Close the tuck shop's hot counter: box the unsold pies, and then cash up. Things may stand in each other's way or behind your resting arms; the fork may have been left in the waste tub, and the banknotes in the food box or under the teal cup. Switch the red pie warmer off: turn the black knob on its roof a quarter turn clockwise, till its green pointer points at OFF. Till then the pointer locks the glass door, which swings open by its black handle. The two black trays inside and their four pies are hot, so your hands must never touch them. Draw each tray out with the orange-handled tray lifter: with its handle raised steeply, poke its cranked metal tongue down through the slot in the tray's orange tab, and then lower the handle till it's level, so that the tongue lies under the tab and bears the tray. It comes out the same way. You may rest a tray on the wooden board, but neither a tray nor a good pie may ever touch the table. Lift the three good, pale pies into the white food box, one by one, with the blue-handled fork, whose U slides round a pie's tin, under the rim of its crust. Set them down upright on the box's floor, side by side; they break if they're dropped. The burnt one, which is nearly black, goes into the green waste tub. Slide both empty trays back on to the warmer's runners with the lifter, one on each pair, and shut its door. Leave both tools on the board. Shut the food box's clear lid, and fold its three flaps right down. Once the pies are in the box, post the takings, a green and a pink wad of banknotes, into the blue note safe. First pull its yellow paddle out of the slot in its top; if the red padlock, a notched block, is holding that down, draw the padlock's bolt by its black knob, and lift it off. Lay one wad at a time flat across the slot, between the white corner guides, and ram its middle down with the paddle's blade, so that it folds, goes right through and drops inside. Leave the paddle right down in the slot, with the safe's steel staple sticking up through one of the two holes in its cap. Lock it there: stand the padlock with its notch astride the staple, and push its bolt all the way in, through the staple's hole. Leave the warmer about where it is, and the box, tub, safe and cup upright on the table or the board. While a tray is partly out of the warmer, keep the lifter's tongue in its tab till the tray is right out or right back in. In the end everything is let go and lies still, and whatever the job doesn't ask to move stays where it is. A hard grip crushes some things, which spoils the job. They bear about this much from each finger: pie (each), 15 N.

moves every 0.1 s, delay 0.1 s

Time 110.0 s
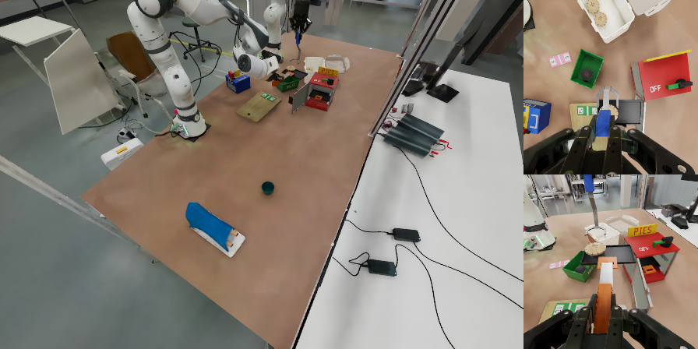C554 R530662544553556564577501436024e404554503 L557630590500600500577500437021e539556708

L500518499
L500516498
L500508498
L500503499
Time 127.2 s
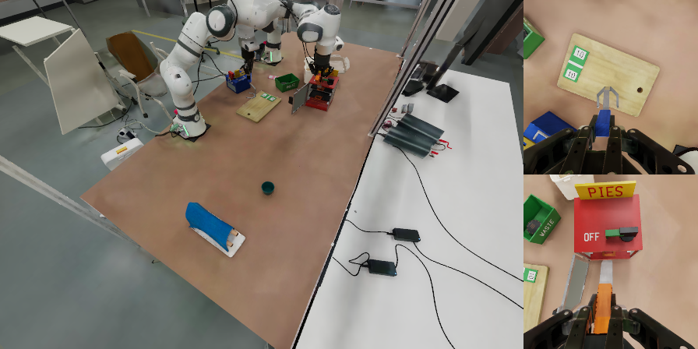C554 R584661534510597522588501453024e458589528 L484670564500600500475500403021e537580669

L499507498
L500504499
hold
L501498499
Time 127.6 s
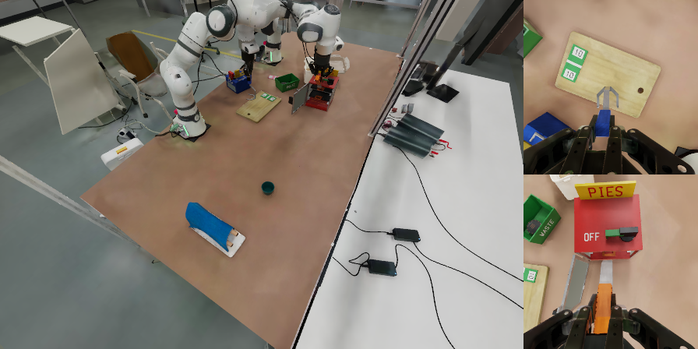C554 R584661534510597522588501453024e458588528 L484672564500600500475500403021e537581668

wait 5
R491503489502500499490 L500512500
R482507479504500498490 L499524500
R474509472505500497490 L498531500
R474508476505500497490 L498527499
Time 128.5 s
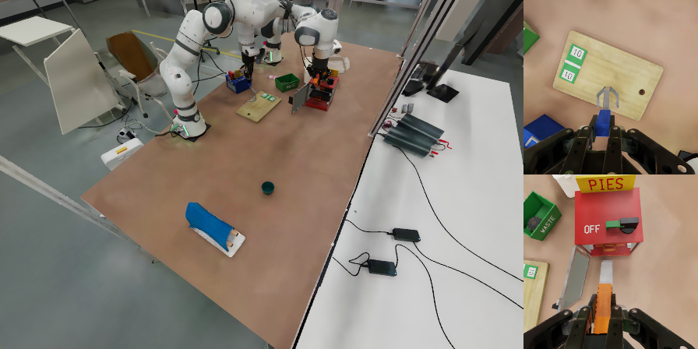C554 R579663527512596526588501453024e454583527 L484680564500600500476500403021e537582667

R476508479505500497490 L500517499
R476509477505499497490 L500514499
R475509475505499497490 L499509499
R475508476505499498490 L499505499
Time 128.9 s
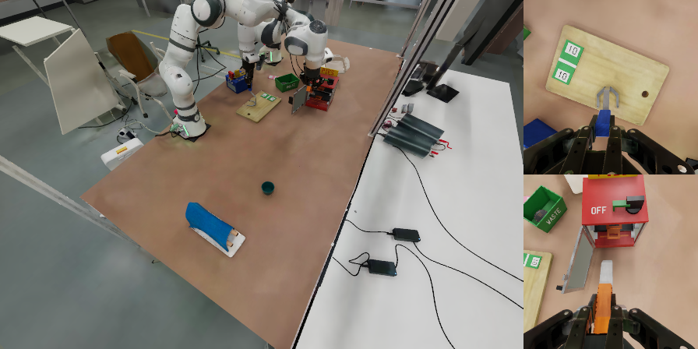C554 R569666517516593532588501453024e446575523 L484686564500600500476500403021e538584665

R476509477505499498490 L499502499
R476509477505500497490 L500502500
R476509477505500497490 L500503500
R474509478505499497490 L500503499
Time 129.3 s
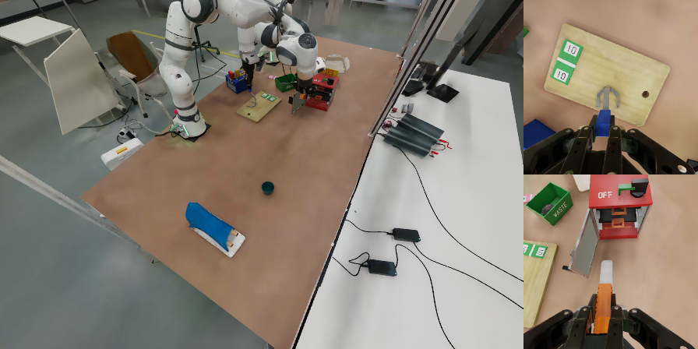C554 R559670507519590539589502454024e441569518 L484686564500600500476500403021e538584665

R474509480506499497490 L500502499
R473510481506499496490 L499502499
R471512486507499496490 L499502499
R470514489507500497490 L499502499
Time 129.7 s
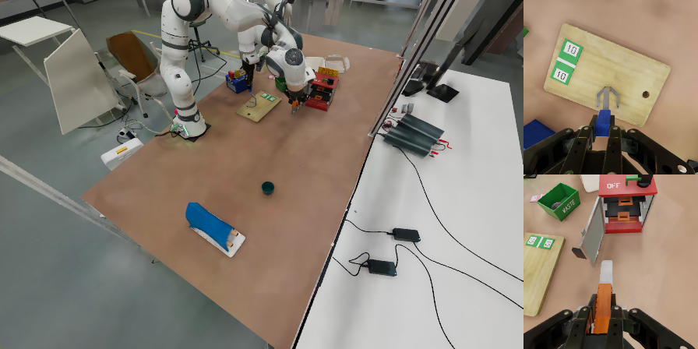C554 R549674499522586547589501455024e435565513 L484686564500600499476500403021e537584665

R469516494507499496490 L500502499
R469516497507499496490 L500502500
R469516503508499496490 L500502500
R469517506508499496490 L500502500
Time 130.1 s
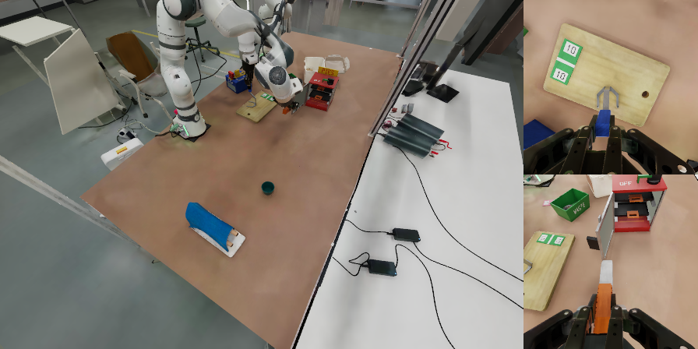C554 R536680497526579555589502455024e431562508 L483686564500600499476500403021e537584665

R469517511508499496490 L500502500
R469517513507500496490
R471516516507500496490
R471515517507499496490
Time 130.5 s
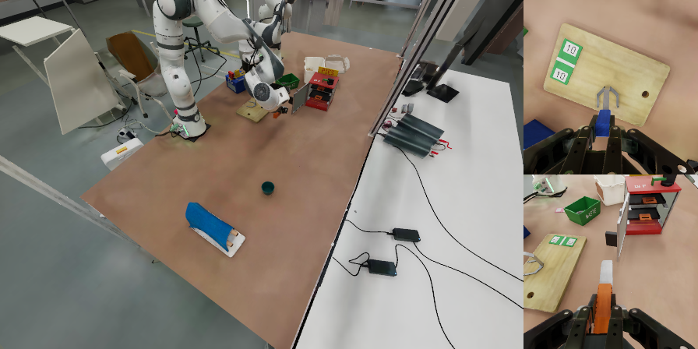C554 R524687501530571564590502456024e428561506 L483686564500600499476499403021e537584665

R472515519506499496490
R473514521506499497490
R475512525505499497490
R476511527505499498490
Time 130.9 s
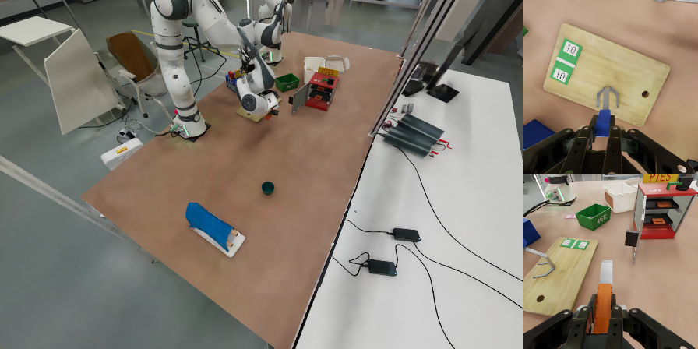C554 R514693509533564570590501457024e426560505 L483686564500600499476499403021e537584665

R478509529504500498490
R478508530503500498490
R481507532502500498490
R482506533502499499490
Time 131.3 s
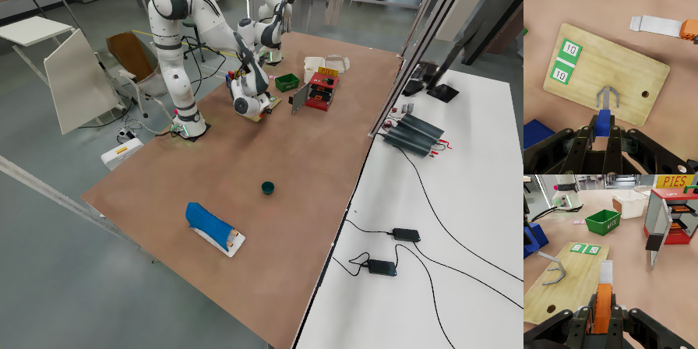C554 R506696521535559573590501457024e424559505 L483686564500600499476499403021e537584665

R489503521
R490503518
R490502518501500499490
R486504523
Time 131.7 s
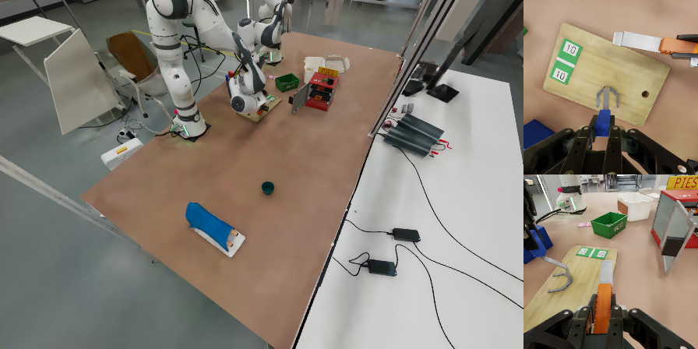C554 R503697530535557574590501457024e422558506 L483686564500600499476499403021e537584665

R491503513
R494501509
R493500510
R491502513501500500490
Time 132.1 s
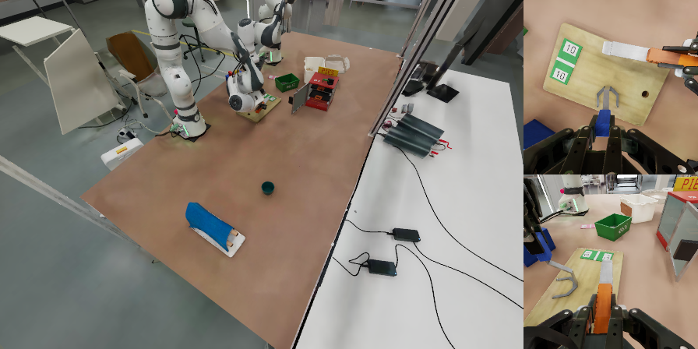C554 R501698534535557574590501457024e421558507 L483686564500600499476499403021e537584665

R493502511
R494501508
R494502508
R493502509
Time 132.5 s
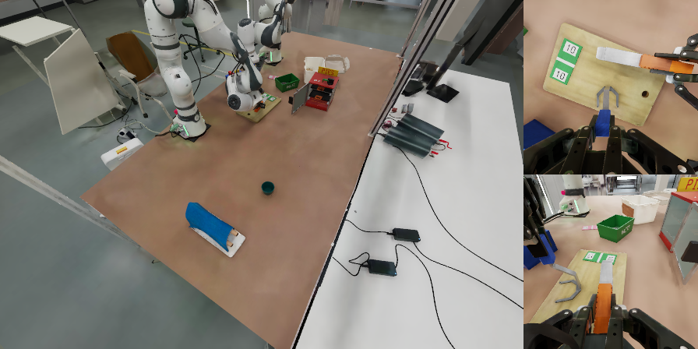C554 R500699537535556575590501457024e421558508 L483686564500600499476499403021e537584665

R493502509
R495501506
R496500503
R497500501
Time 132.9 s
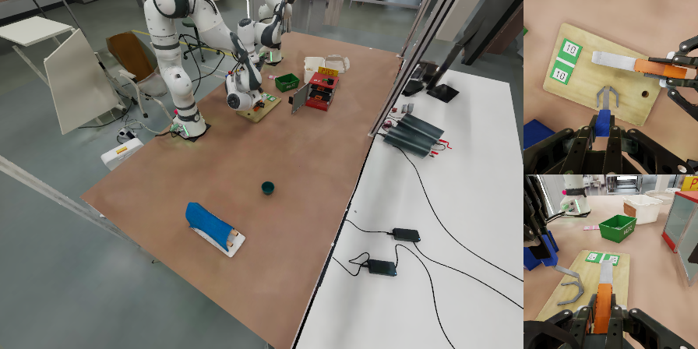C554 R499699539535556575590501457024e421558508 L483686564500600499476499403021e537584665

R497500501
R497500502
R497500502
R497500501
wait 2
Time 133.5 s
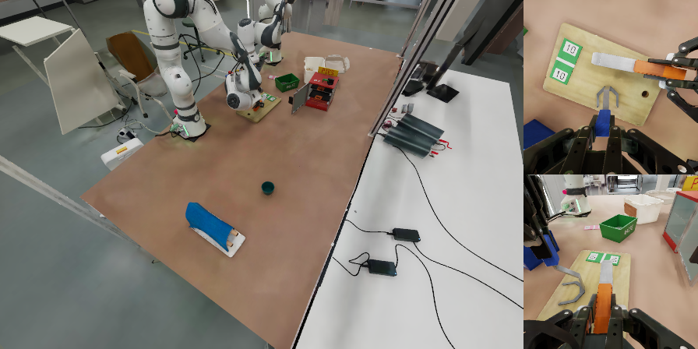C554 R498699540535557575590501457024e421558508 L483686564500600499476499403021e537584665

hold
hold
R501511502 L501502500500500500530
R503523504 L501502500500500500530
R504531504 L501502500500500500529
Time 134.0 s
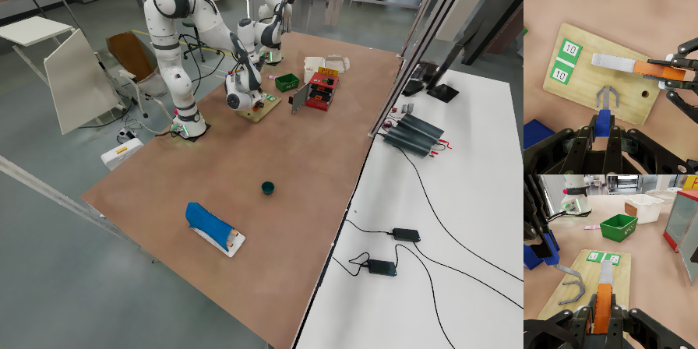C554 R498703540535556575590501457024e424560510 L484687564500600499476500403030e537584665

R505530503 L499499500500500500521
R504519501 L500497501500501500512
R502515500 L500498501
R501509500 L501484501
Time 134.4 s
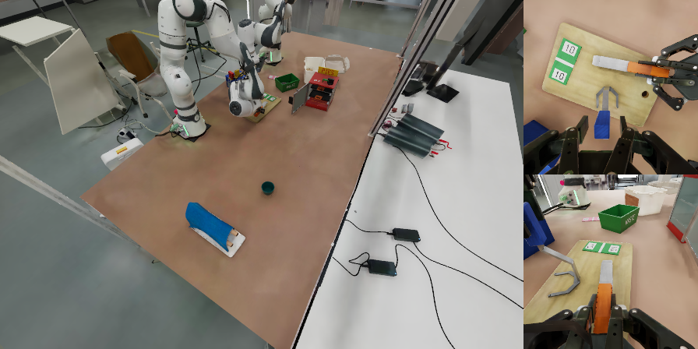C554 R499711541535557575590501457024e434565516 L483687563500600499475499403050e537584665

R502505500 L500470501
R502502500 L500459501
L499475502
R501502501e502503509 L508484500501506499494
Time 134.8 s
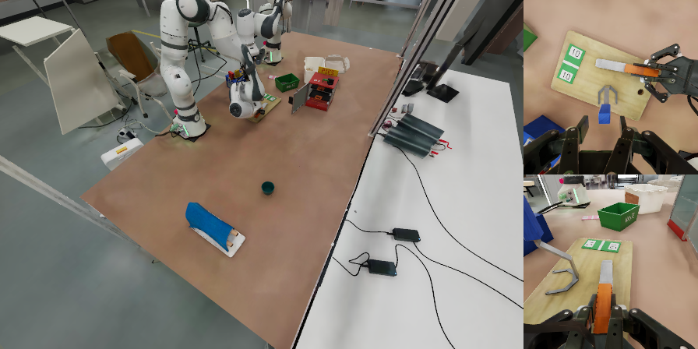C554 R499713541535557575590501457024e436566518 L484674564501600499475499403050e537581668

R501503500e502503510 L517482499501512499494
R501504500 L526483497501516498489
R501503500 L527492498501518497493
L525505497501519497487
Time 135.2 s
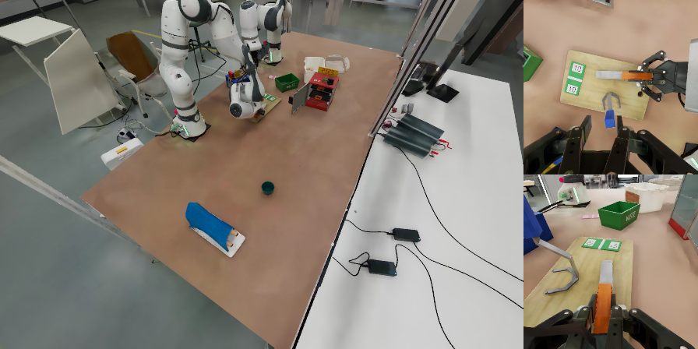C554 R499714541535557575590501457024e437567520 L493669563504600500455502411036e539579670

R500501500 L525504496500519498492
L527500497500519498487
L528501498500519497492
Re499502509 L526502498500519497487
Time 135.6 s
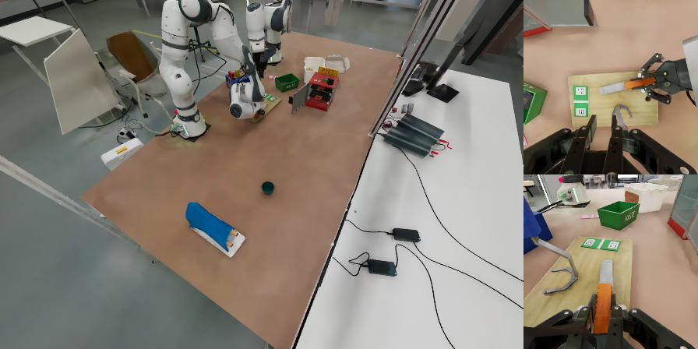C554 R499714541535557575590501457024e437567520 L504670561508600499432504427021e543579670

Re499502509 L525501497500518498493
L527500497500518498490
L528501497500519497495
R501499498 L526502497499519497490
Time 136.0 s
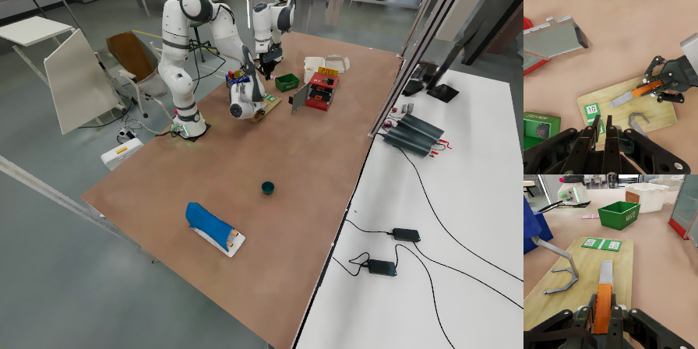C554 R499715541535557575590501457024e438568522 L515671559511599496415508448008e547578672

L525501497499519498495
L527500497499519498494
Re498501509 L528501498499519498500
Re498502509 L526502497498519498500
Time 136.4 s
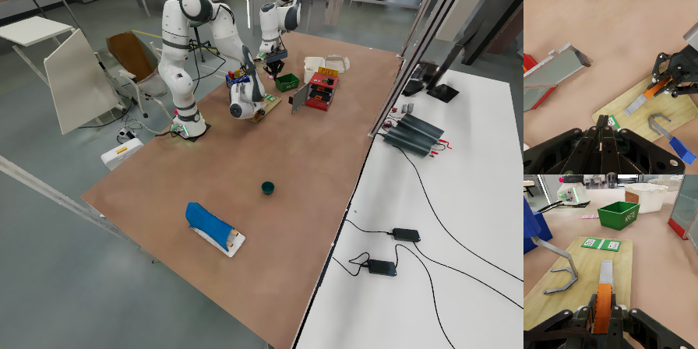C554 R499714541535557575590501457024e438568522 L526671557513599492404511474001e551577675

L526502498498518498500
L526501497498518498500
R501500498 L526500497498519498500
L526501497497519498499
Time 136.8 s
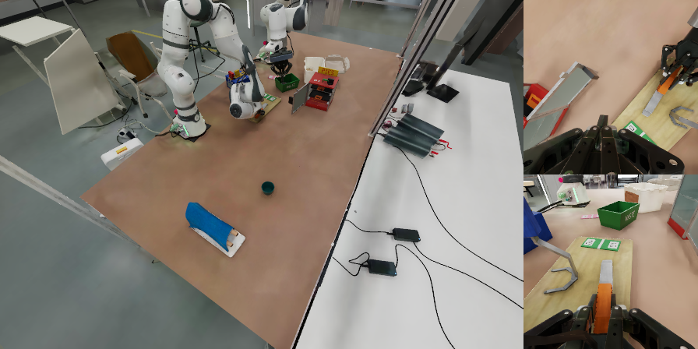C554 R499714540535557575590501457024e437568524 L537672556513598486401513501001e556576678

L527501498497519498499
Re499502510 L515501499499511499499
Re499503511 L512500499499509499499
L511500498499512498499
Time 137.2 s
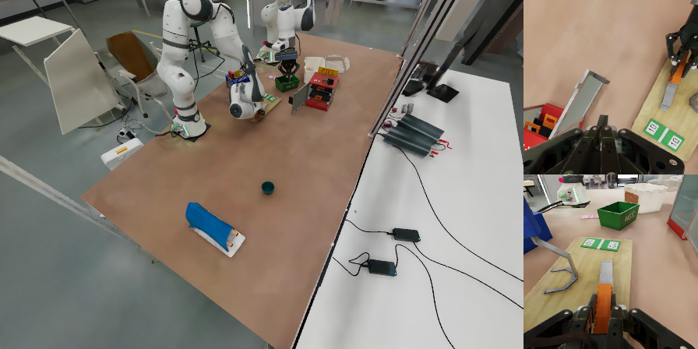C554 R499714541535557575590501457024e437568525 L545672555512597481403516520001e561575682

L517501498498512499499
R501499498 L512501499499506500499
L505500499499505500499
L503500498500506499499
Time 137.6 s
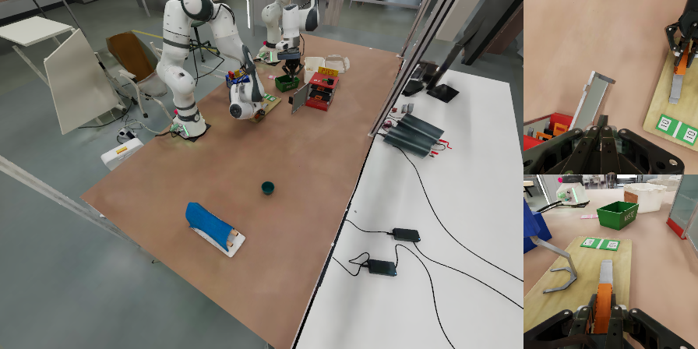C554 R499714541535557575590501457024e437569527 L550672554511597478407517531001e563575683

Re498503511 L508501499499506500499
Re498503512 L509501498499506500499
L506501499499506500499
L506500499500505499499
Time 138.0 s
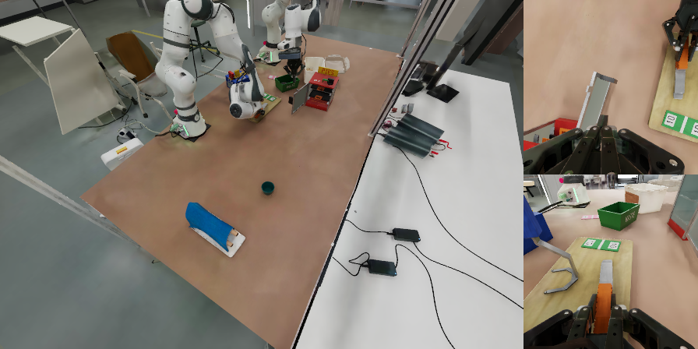C554 R499715541534557575590501457024e437569529 L554672554510597476410519539001e565575684

R502499498 L506500499499505500499
L504501499
R499500502e498502508
Re498502508 L498501499
